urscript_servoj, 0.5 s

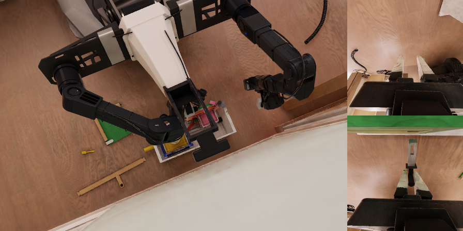R joints 62 140 -72 -23 -50 43, 84 38 122, 0 1 -100, -6 -100 -1, 13. L joints 0 80 -28 -9 0 8, 166 327 219, -28 2 -96, -22 -98 4, 29. Camera 328 -115 1494, -13 6 -99, 42 91 0
servoj([1.0781, 2.4483, -1.2616, -0.3945, -0.8776, 0.7450]) # right
rq_move(222) # right
servoj([-0.0005, 1.3951, -0.4924, -0.1606, 0.0087, 0.1398]) # left
rq_move(183) # left

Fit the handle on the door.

servoj([1.0745, 2.4352, -1.2601, -0.3915, -0.8703, 0.7525]) # right
rq_move(255) # right
rq_move(182) # left
